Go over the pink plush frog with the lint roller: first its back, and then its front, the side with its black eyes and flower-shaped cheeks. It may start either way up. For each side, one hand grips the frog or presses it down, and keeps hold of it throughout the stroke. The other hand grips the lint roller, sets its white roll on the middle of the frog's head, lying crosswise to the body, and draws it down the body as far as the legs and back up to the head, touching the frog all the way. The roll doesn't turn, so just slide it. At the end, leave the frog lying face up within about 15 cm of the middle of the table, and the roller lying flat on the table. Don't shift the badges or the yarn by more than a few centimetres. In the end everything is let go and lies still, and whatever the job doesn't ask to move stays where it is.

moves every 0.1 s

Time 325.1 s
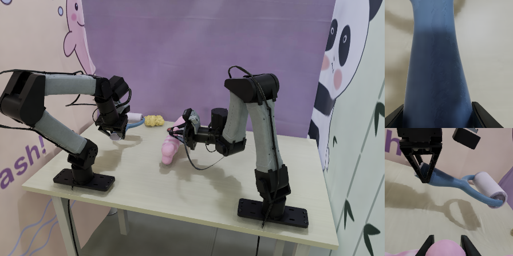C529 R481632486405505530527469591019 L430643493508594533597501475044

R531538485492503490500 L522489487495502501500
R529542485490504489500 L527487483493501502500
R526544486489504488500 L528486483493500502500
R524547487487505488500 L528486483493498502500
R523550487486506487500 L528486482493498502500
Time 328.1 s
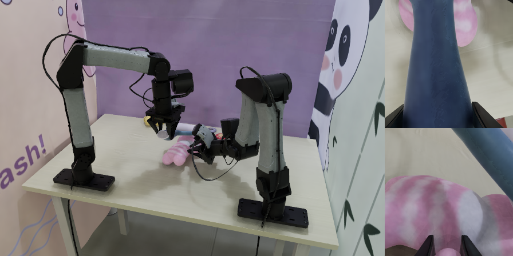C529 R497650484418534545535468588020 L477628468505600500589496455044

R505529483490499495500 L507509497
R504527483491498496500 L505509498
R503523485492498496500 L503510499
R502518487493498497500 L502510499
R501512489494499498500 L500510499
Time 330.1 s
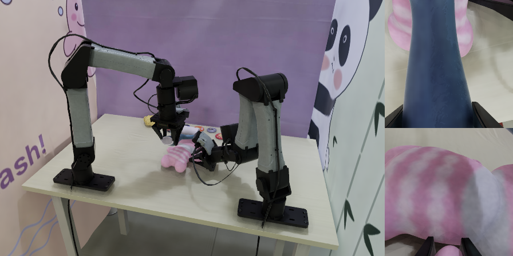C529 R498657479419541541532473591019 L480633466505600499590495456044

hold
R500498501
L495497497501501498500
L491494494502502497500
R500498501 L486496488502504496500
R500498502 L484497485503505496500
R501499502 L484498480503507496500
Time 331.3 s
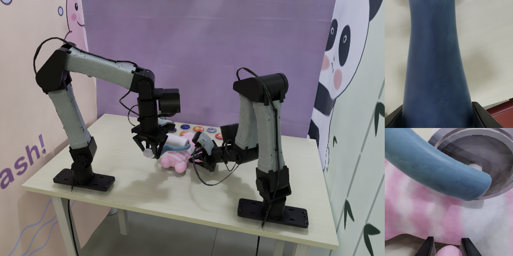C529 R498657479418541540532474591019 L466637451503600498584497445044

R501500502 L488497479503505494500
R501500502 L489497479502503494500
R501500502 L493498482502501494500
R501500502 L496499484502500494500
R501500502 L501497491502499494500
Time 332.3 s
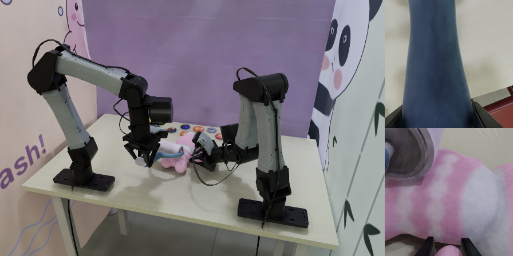C529 R498657479419541541533473591019 L461639444503600498584497446044

L525488527501503494500
L525488527502504494500
L525489528502505494500
L526489529502505494500
L527489528502505494500
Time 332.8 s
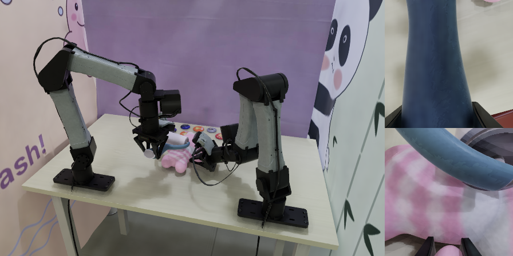C529 R498657479419542541533473591019 L466639455502600499585498448044

L528488527502506494500
L527486525501506495500
L526485523501506495500
L523487522502505496500
L519489518502505496500
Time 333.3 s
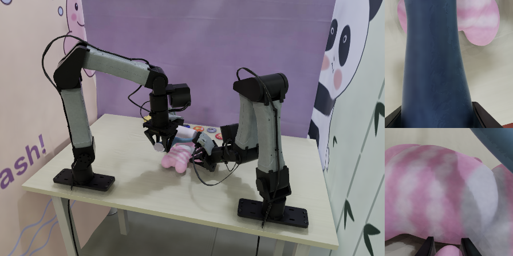C529 R498657479419542541533473591019 L474638465502600498584497447044

L516489515502504496500
L515489513502504496500
L513489510502503496500
L513490510502503496500
L513490510502503496500
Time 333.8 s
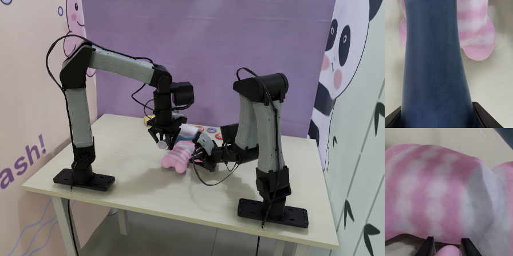C529 R498657479419542541532474591019 L476638468502600498584497446044

L513490510502503496500
L511488507502503496500
L509486506502503496500
L508485505502503495500
L509486505502503495500
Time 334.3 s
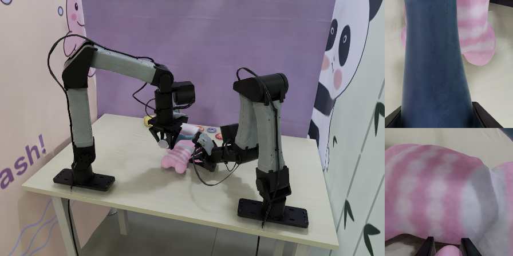C529 R498657479418541540531474591019 L477638469502600498584497446044

L509486505502503495500
L509486505502503495500
R500500502 L510486505502503495500
L510487505502503495500
R500500502 L509489504502502495500
R501500502 L505493502501501497500
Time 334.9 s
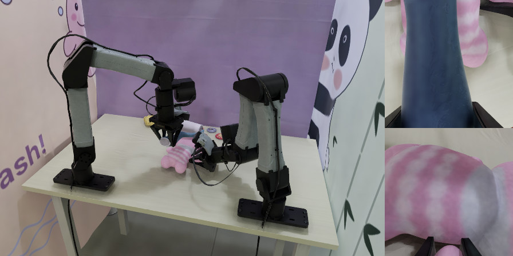C529 R498657479418541540531474591019 L478636470504600499583496444044

R501500502 L503495501
L502496501
L501497501
L501497501
L501498500
hold
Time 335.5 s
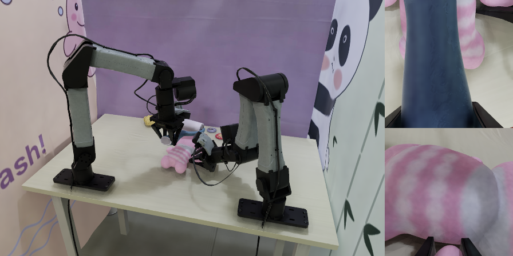C529 R498657479418541540531474591019 L479635470505600499583495444044

hold
hold
hold
hold
hold
hold
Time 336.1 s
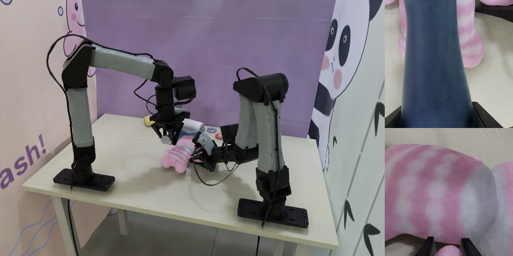C529 R498657479419542541532474591019 L479635470506600499583495444044

R500500500500500500516 L499496500
R499500500500500500516 L499493500
R499500500500500500510 L493487502
L487482505500498500500
R500500499499501501500 L475485510499496500500
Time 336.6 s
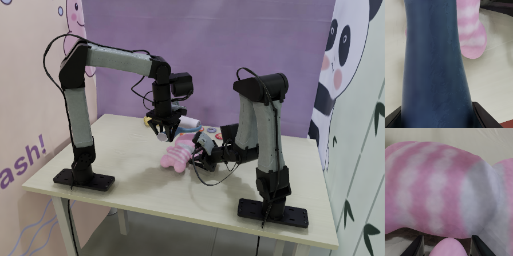C529 R498657479419542542533473591034 L475631471505600499584495446044

R500500499498502502500 L469489514498495501500
R501500498496502502500 L468496512498496502500
R502502496494504502500 L463504509497497504500
R504502496492506503500 L458508508495497506500
R505502495491507503500 L456508509495496506500
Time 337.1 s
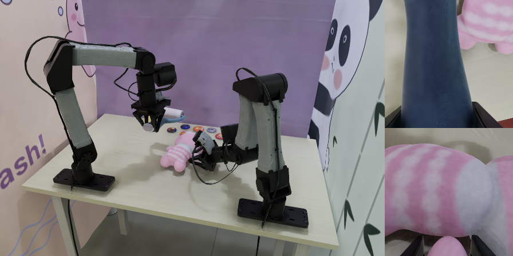C529 R499657480420541543537476590034 L463626477505600499588495454044

R505502494490508503500 L457507509495497505500
R505500494491508504500 L457507508495497505500
R505498495491508504500 L457507508495498505500
R504497497494506504500 L471508503495500504500
R502495498496504503500 L475508502495501504500
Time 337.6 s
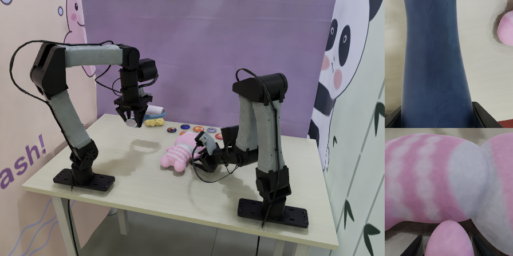C529 R500659479422543546545488588034 L447625483502600497593497463044

R502496497497503502500 L476509501495501505500
R502496496498503502500 L475509501495500505500
R501496496498502502500 L478508500496501504500
R501496496 L481508500496501504500
R500495498 L484508498496501504500
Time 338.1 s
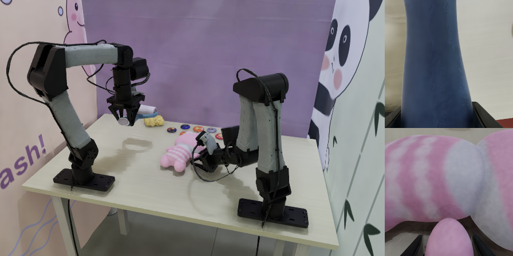C529 R501658479423543547548491587034 L440625486500600495594498465044

R501497498500501501494 L485509498496501504500
R500499499500501500494 L485508498496501504500
R500500499500500500489 L485508498496500504500
R500499500500500500489 L486508498496500504500
R500500500500500500489 L487508498497501504500
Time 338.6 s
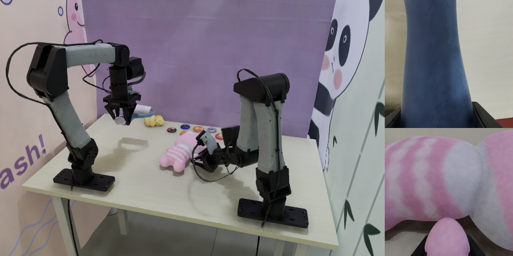C529 R501658478423543548549492587023 L437625487500600493594498467044

R500499500500500500489 L489508496497501504500
R500500500500500500489 L491508495497501504500
R500500500500500500489 L492509495497501504500
R500500500500500500490 L493509495496501504500
R500500500500500500490 L493509496496501504500
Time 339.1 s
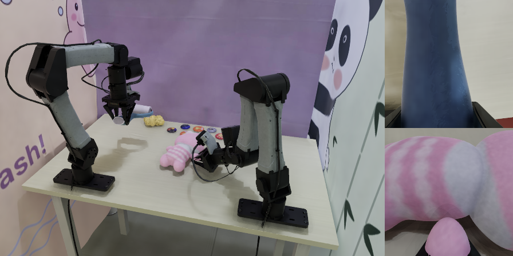C529 R501657478423543548549492587018 L435625487500600493594498466044

R500500500500500500504 L493509496497501504500
L495507497497501503500
L497505498498501502500
L499503500
L499502500
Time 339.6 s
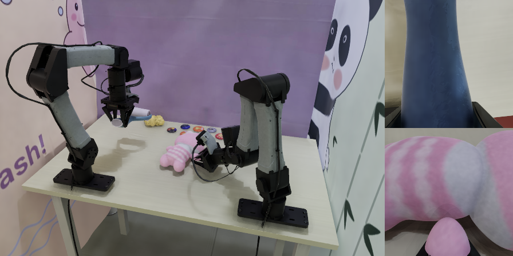C529 R501657478423543548549492587018 L434627486497600491594500465044

hold
hold
hold
R499492502498498501500
R498484504495496501500
R494469509493493503500
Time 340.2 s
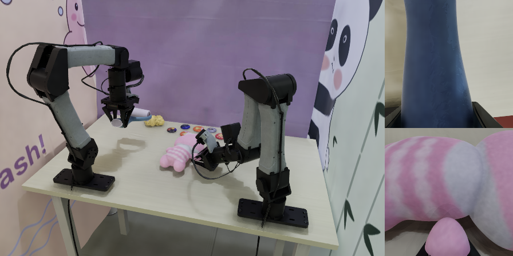C529 R501657477423546545548495587018 L434627486497600491594500465044

R492457514493491505500
R491453516496490506500
R489448517497488507500
R489447516496487507500
R490448515497488507500
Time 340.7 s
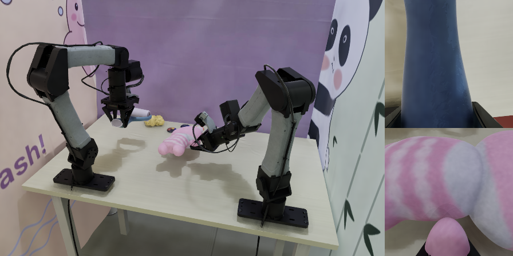C529 R499645481420553528541514590018 L434627486497600491594500465044

R489445516498487507500
R490445515496487506500
R491448516498488507500
R492456515499489507500
R493468512497490505500
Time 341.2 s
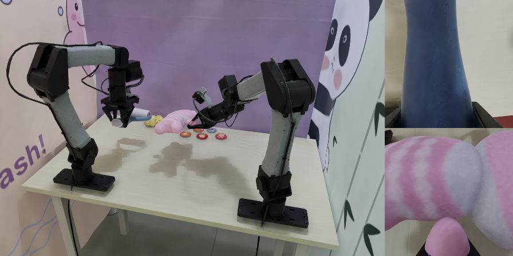C529 R497625485415552511529528592018 L434627486497600491594500465044

R495479509484501506500
R496486509473511507500
R498493506456523508500
R499496506443530508500
R500496506436534509500
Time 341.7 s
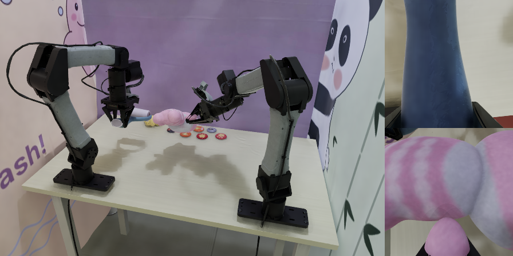C529 R496622486414550508543563565018 L434627486497600491594500465044

R499496506433536509500
R500497506431537509500
R500497506430537509500
R499497506430538509500
R499497506429538509500
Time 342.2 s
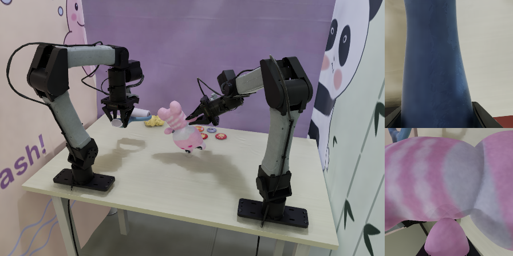C529 R496622487413549508546585475018 L434627486497600491594500465044

R500497506429538508500
R500498506429537508500
R500498506435535508500
R499497507440532508500
R499503508455521505500
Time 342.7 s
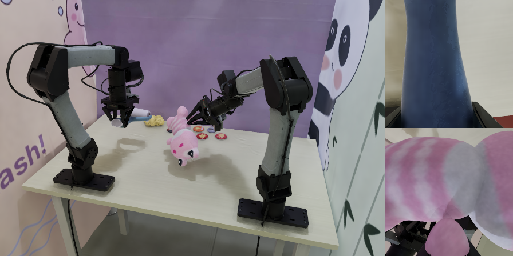C529 R496622487413549508513538409018 L434627486497600491594500465044

R498510510468510503500
R497522513474500502500 L506500495499499500500
R496529516478494502500 L512499490
R496530516482492503500 L522498482498496500500
R496526516488491504500 L531496476497494499500
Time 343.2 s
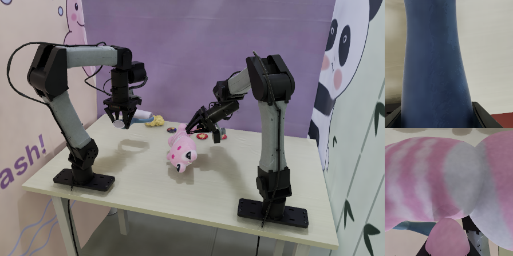C529 R495635489415552489512498401018 L437627483495599489593501464044

R497518514493492505500 L531496477497492499500
R502514513498496505500 L535494476497491498500
R507514511501499503500 L538491475497490497500
R512519509500501500500 L542489474497490496500
R517525507500503496500 L542488473497489496500
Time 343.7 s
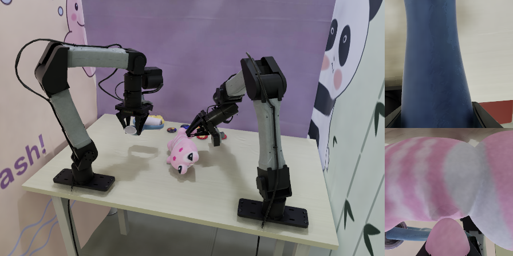C529 R496639492414549483516494401018 L449627472494599484595501468044

R520530506500504492500 L543489473497489496500
R523535505501505489500 L544489472497489496500
R524538505501506484500 L544489472496489496500
R525541504501507479500 L545488472496489496500
R525541504501507476500 L545488472496489496500
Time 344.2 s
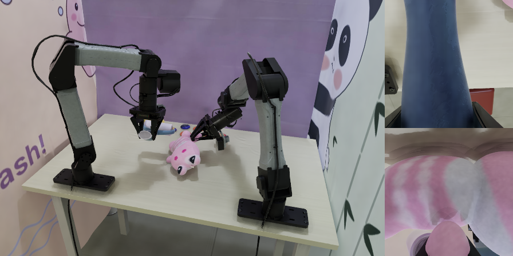C529 R500644492416553488510493401019 L463625461494598479597501475044

R524541504502507475500 L545489470496489496500
R523541504502507474500 L545490470496490496500
R523541504502507473500 L544490469495490496500
R522539503501506474500 L544491469495491496500
R520536502500505476500 L544491468495491496500
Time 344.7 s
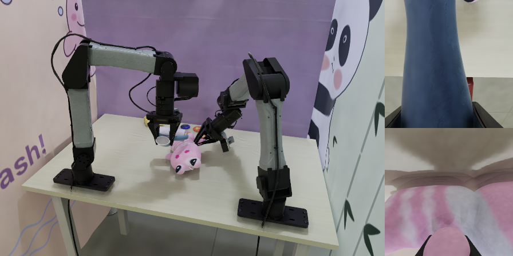C529 R504650493426567494503494400019 L478625450497597475598499483044

R519533502500505479500 L542492469495491496500
R518529502500504482500 L530492477496493497500
R516526501500503485500 L527496482496494497500
R515523501500502487500 L527498485496495497500
R514522501499502489500 L528500484496496497500
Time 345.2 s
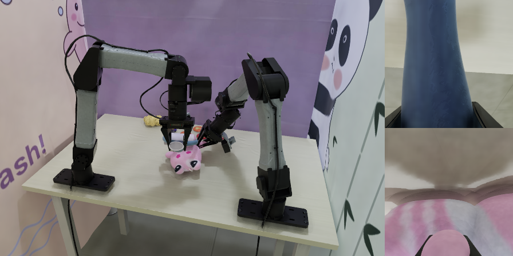C529 R505653493431573496500494400019 L488626444498596473599499490044

R513520500499502490500 L522498485496497497500
R513520500499502490500 L518499488497498496500
R512518500499502491500 L515501491496499497500
R510516500499501492500 L514503492496500497500
R508514500499501494500 L513503492497500498500
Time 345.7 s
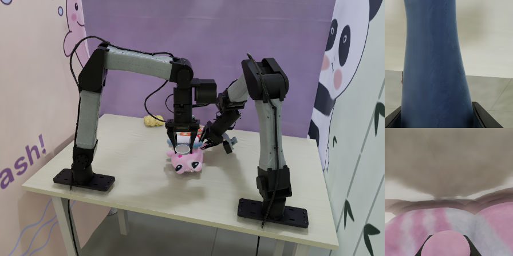C529 R507655493435576496499494400019 L492627443500596473600497492044

R505510500499501496500 L511503493497500498500
R503507499 L510504494497500499500
R501504499 L509504494497500499500
R500502499 L509504495497500499500
L508504495497500499500
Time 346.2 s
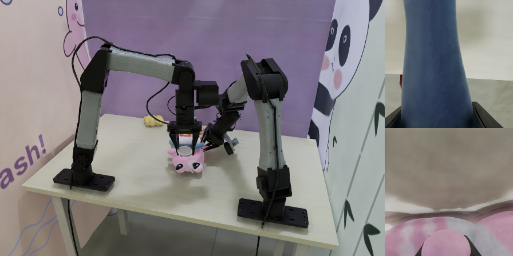C529 R508658494439579497498494400019 L494629443501596473600497492044

L507503494497500499500
L506502493497500499500
R498499499 L506502493497500499500
R498499499 L506502494497500499500
R498499499 L506502494497500499500
R499499499 L504501494497500500500
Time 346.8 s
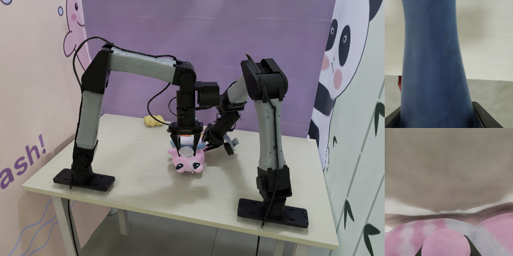C529 R508658493439579497498494400019 L495630443501596472600496492044

R499499499 L503500495
R498498499 L502498497
R498498499 L502497498
R498498499 L502497498
R498498500 L502497499
